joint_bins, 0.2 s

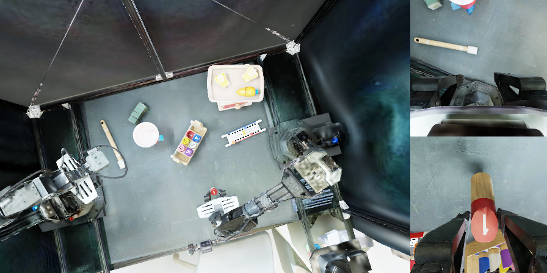R joints 25 19 8 -19 71 -58, -102 -85 76, 34 1 -94, -2 100 0, 25. L joints 19 -32 27 1 89 -5, 74 279 253, 4 -9 -100, -92 -39 0, 45. Camera 41 -83 1002, 9 -3 -100, -25 -97 0

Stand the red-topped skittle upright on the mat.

128 130 130 128 125 129 0 128 128 128 128 128 128 194
